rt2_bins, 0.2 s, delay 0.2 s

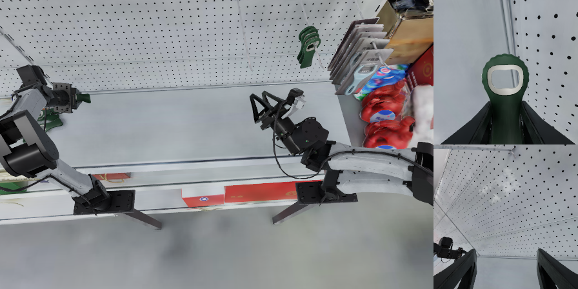R 230 -143 288, 84 52 14, 51 -67 -54, 61. L 383 509 102, 56 -13 -82, 81 -13 57, 30. Camera -187 -3 928, 39 -1 -92, -4 -100 -1

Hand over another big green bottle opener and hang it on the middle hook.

0 127 135 126 134 137 134 93 127 110 132 124 120 119 255
